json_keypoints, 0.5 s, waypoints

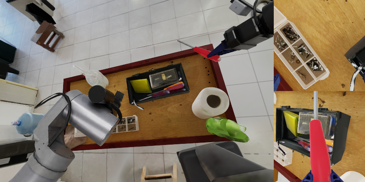R 410 -56 236, 25 63 -74, 3 -76 -64, 22. L 339 366 196, 25 24 -94, 71 -71 1, 102. Camera 208 138 703, 33 20 -92, -25 -92 -29
{"right": {"points": [380.8, -131.6, 324.1, 409.6, -39.9, 249.2, 411.0, -71.6, 222.5]}, "left": {"points": [309.8, 337.7, 309.1, 382.6, 323.1, 196.7, 295.9, 409.5, 196.0]}}

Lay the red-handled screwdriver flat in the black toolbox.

{"right": {"points": [380.8, -129.1, 324.1, 401.8, -48.8, 236.8, 419.3, -58.2, 234.7]}, "left": {"points": [309.8, 337.6, 309.1, 383.0, 322.6, 196.8, 295.6, 409.8, 196.0]}}
